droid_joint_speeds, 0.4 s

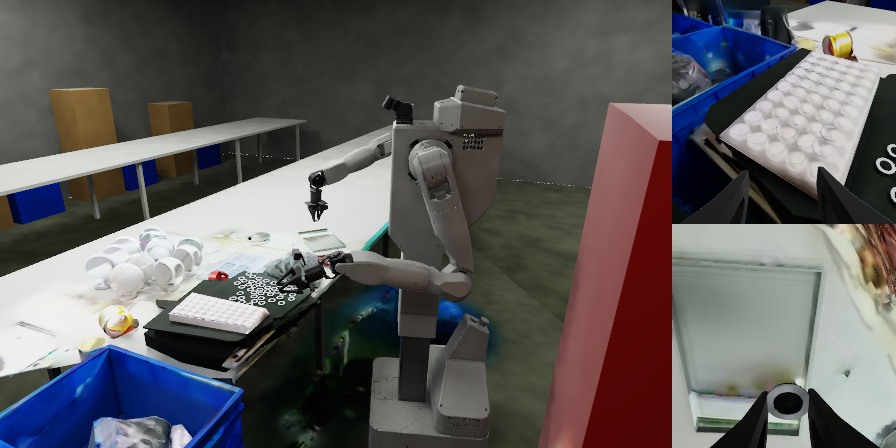R joints -65 -73 86 101 13 3 70, 507 -408 158, 1 0 -100, 84 54 1, 24. L joints -19 3 17 -123 12 32 -10, 491 423 210, 88 36 -31, 37 -93 0, 41. Torso joints -228. Base. Head -8 60. Camera 155 1704 911, 11 -93 -34, -99 -12 0

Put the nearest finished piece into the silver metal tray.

[0.14, -0.09, 0.05, -0.51, -0.03, 0.26, -0.28, 0.79, 0.00, 0.00, 0.00, 0.00, 0.00, 0.00, 0.00, 0.53, 0.000, 0.000, 0.000, -0.016, 0.00, 0.00]
